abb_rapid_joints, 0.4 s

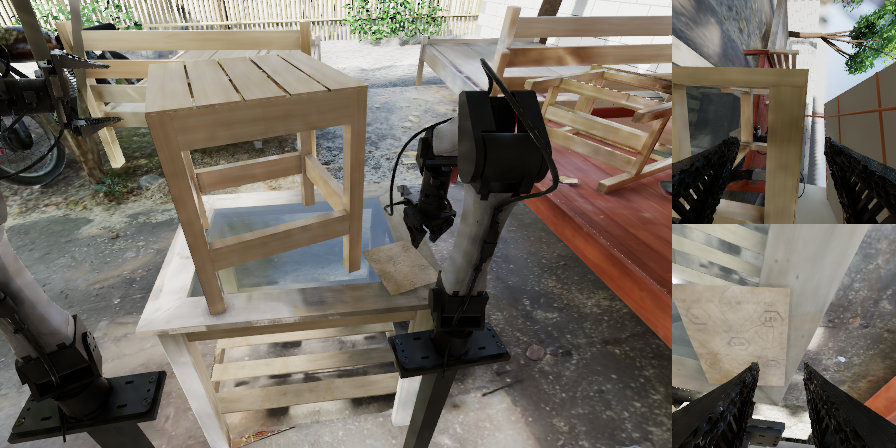R joints -10 90 56 -56 0 -24, 254 -353 56, 1 1 -100, 23 -97 0, 48. L joints 19 89 91 -37 76 -57, 383 270 393, 50 -85 -14, 8 -11 99, 93. Camera -345 -37 581, 79 -14 -59, -17 -99 0
T_ROB_R: MoveAbsJ [-10.1,89.7,56.1,-55.7,-0.4,-23.7], vmax, fine, tool0;
T_ROB_R: g_MoveTo 48.2;
T_ROB_L: MoveAbsJ [19.2,88.6,91.1,-36.7,76.0,-57.4], vmax, fine, tool0;
T_ROB_L: g_MoveTo 92.9;

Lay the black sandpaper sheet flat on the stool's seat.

T_ROB_R: MoveAbsJ [-10.8,89.7,56.2,-57.1,-0.5,-23.8], vmax, fine, tool0;
T_ROB_R: g_MoveTo 47.4;
T_ROB_L: g_MoveTo 93.7;
